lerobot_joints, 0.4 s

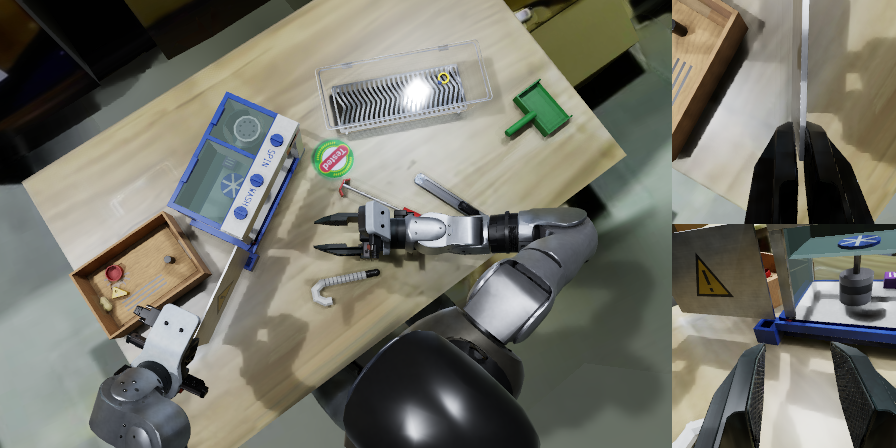R joints 9 -53 31 -27 42 -16 3, 234 -76 83, 76 64 -9, 63 -76 -16, 35. L joints -73 80 -48 -18 -29 60 -74, 269 160 129, 10 -35 -93, -96 -29 0, 3. Camera 149 -13 835, 10 -12 -99, -76 -65 0
{"right_j1.pos": 9.3, "right_j2.pos": -53.4, "right_j3.pos": 31.0, "right_j4.pos": -26.7, "right_j5.pos": 42.2, "right_j6.pos": -15.9, "right_j7.pos": 2.7, "right_grip.pos": 42, "left_j1.pos": -72.9, "left_j2.pos": 79.8, "left_j3.pos": -47.5, "left_j4.pos": -18.1, "left_j5.pos": -29.0, "left_j6.pos": 60.3, "left_j7.pos": -73.7, "left_grip.pos": 4}

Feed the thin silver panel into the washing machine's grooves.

{"right_j1.pos": 9.3, "right_j2.pos": -53.4, "right_j3.pos": 31.0, "right_j4.pos": -26.7, "right_j5.pos": 42.2, "right_j6.pos": -15.9, "right_j7.pos": 2.7, "right_grip.pos": 44, "left_j1.pos": -72.3, "left_j2.pos": 78.6, "left_j3.pos": -47.2, "left_j4.pos": -19.3, "left_j5.pos": -29.7, "left_j6.pos": 61.8, "left_j7.pos": -71.7, "left_grip.pos": 0}
